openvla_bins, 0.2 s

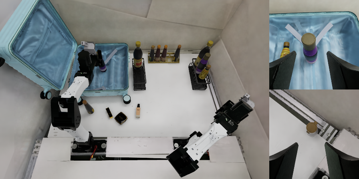R 512 143 813, 62 -10 78, 62 68 -40, 56. L -251 -215 961, 6 -73 68, 100 4 -4, 63. Camera 953, -1 -50 -87

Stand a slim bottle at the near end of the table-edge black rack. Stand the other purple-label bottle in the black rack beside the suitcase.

128 128 128 129 128 128 149 128 128 127 128 128 128 168
